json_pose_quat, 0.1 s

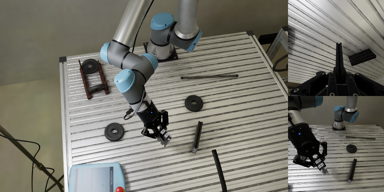R 584 -145 154, 44 39 -81, -55 83 10, 22. Camera 997 -316 1126, -53 12 -84, 22 98 0
{"arm": {"position": [0.584, -0.145, 0.154], "rotation": [0.280, -0.259, 0.914, 0.135], "gripper": 0.022}}

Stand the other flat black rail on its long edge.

{"arm": {"position": [0.564, -0.134, 0.205], "rotation": [0.165, -0.176, 0.961, 0.133], "gripper": 0.010}}
